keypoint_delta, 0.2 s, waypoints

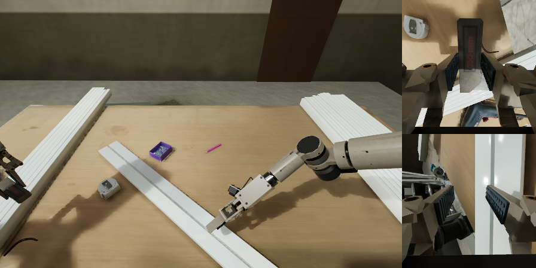R 39 509 239, -72 62 -31, 43 75 51, 44. L -457 394 274, 6 100 -4, -44 -1 -90, 29. Base. Camera 586, 0 63 77, 100 0 0

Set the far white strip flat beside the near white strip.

R509494502504507504501498501 L500500500513500526488500474 B500500500
